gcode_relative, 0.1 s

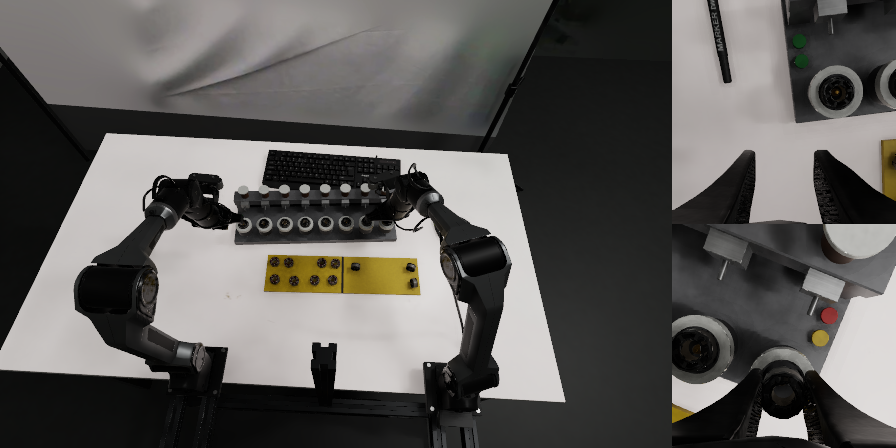R 421 -149 95, 23 11 -97, 42 -91 0, 25. L 339 301 139, 25 -1 -97, -4 -100 0, 33. Camera -131 -20 983, 50 1 -86, 6 -100 2

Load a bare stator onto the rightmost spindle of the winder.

T1 G91 G1 X-0.3 Y0.4 Z-3.3 A0.0 B0.2 C0.0 S11.5
T2 G91 G1 X0.0 Y0.0 Z0.0 A0.0 B0.0 C0.0 S33.0
